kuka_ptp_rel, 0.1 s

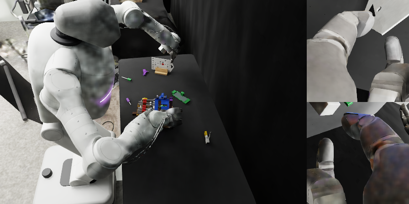R joints 75 -58 -7 105 -78 -16 -22, 443 -77 158, 8 64 -76, -98 19 5, 21, tips -44 -80 196, -42 -107 196, -24 -78 97, -5 -82 91, 16 -87 80. L joints 103 -16 -85 46 8 5 -34, 534 431 112, -25 5 -97, 37 93 -5, 22, tips -44 79 195, -43 110 195, -25 77 99, -5 79 94, 14 83 85. Camera 259 -829 1058, 8 68 -73, 99 -12 0

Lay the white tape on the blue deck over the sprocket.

R: GRIP(23.4)
L: PTP_REL {A1 -0.24, A2 1.75, A3 -4.25, A4 -0.39, A5 4.38, A6 0.35, A7 1.64}
L: GRIP(21.9)
